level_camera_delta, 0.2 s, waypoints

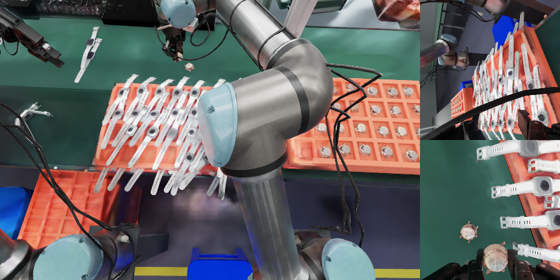R -125 631 617, 0 100 -1, -40 0 -92, 34. L -455 497 470, 78 50 -38, -45 87 22, 53. Camera 755, 0 92 39, 100 0 0

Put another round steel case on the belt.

R477564544500505500466 L500500500500500500499
